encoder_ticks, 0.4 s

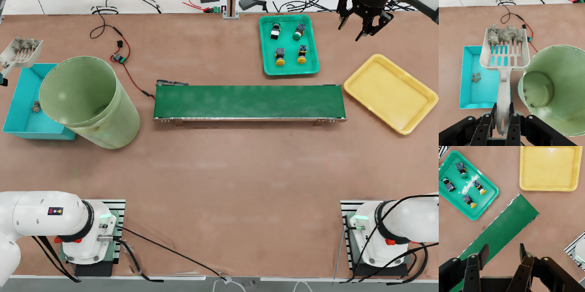R joints 12 -6 9 -103 1 97 67, 494 -327 433, 0 0 -100, -71 -70 0, 55. L joints 1 -48 22 -147 9 117 18, 360 672 401, 31 -3 -95, -6 -100 2, 23. Camera -47 29 1034, 32 2 -95, 0 -100 -2
2179,1978,2156,875,2061,3157,2805,55,2055,1504,2298,381,2154,3375,2255,23

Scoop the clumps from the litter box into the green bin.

2179,1978,2156,875,2061,3157,2805,55,2072,1282,2132,283,2087,3214,2136,0
